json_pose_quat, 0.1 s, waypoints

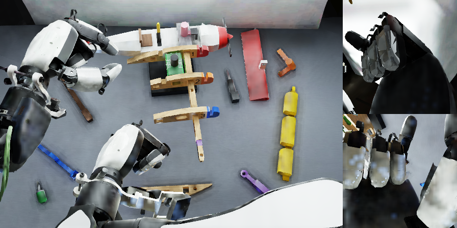R 365 80 72, 0 -19 -98, -100 -5 1, 41, tips 38 106 70, 40 41 77, 25 72 4, 40 72 -9, 54 69 -26. L 541 150 196, 20 -98 -6, 96 18 21, 17, tips 31 -90 67, 31 -49 67, 17 -69 6, 31 -69 -8, 46 -70 -20. Camera 169 52 745, 44 0 -90, 0 -100 0
{"right": {"position": [0.365, 0.080, 0.072], "rotation": [0.071, 0.722, -0.686, 0.065], "gripper": 0.041, "thumb": [0.038, 0.106, 0.070], "index": [0.040, 0.041, 0.077], "middle": [0.025, 0.072, 0.004], "ring": [0.040, 0.072, -0.009], "little": [0.054, 0.069, -0.026]}, "left": {"position": [0.541, 0.150, 0.196], "rotation": [0.575, 0.519, 0.510, -0.375], "gripper": 0.017, "thumb": [0.031, -0.090, 0.067], "index": [0.031, -0.049, 0.067], "middle": [0.017, -0.069, 0.006], "ring": [0.031, -0.069, -0.008], "little": [0.046, -0.070, -0.020]}}

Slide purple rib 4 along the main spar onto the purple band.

{"right": {"position": [0.344, 0.110, 0.055], "rotation": [0.089, 0.724, -0.678, 0.092], "gripper": 0.047, "thumb": [0.038, 0.104, 0.070], "index": [0.040, 0.042, 0.077]}, "left": {"position": [0.542, 0.151, 0.195], "rotation": [0.575, 0.518, 0.511, -0.373], "gripper": 0.023, "thumb": [0.031, -0.089, 0.067]}}
